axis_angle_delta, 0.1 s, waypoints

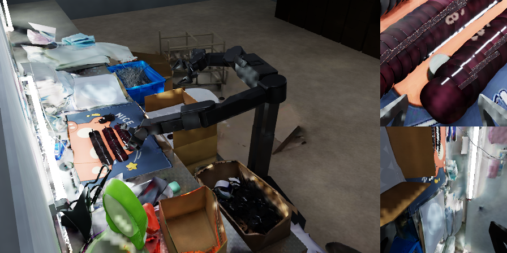R 374 -238 237, 93 2 -37, 37 -1 93, 99. L 708 45 30, 38 -40 -84, -55 -82 14, 77. Camera 914 1482 1116, -28 -78 -56, -94 34 0

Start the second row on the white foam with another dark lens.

right position: 0.0 0.1 0.2
left position: -0.2 0.1 -1.1; rotation: 0.17 0.98 -0.11 0.4; gripper: 7.2
